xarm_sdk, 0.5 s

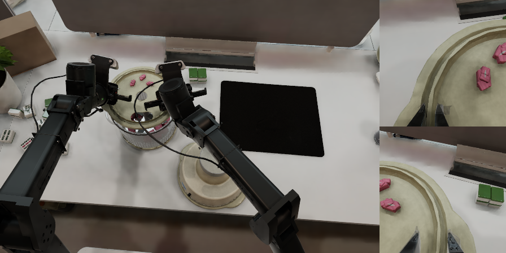R 520 104 216, 79 30 -54, 35 -94 -1, 24. L 515 280 202, 70 -11 -70, -16 -99 -1, 7. Camera 62 18 901, 44 3 -90, 8 -100 1
right.set_servo_cartesian([519.8, 103.6, 216.1, -179.0, -57.5, 19.8])
right.set_gripper_position(233)
left.set_servo_cartesian([514.6, 279.6, 201.5, -179.2, -45.3, -9.7])
left.set_gripper_position(72)

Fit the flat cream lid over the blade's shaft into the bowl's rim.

right.set_servo_cartesian([528.1, 105.7, 202.9, -179.7, -57.7, 21.0])
left.set_servo_cartesian([513.4, 279.6, 200.8, -179.2, -44.9, -9.7])
left.set_gripper_position(0)
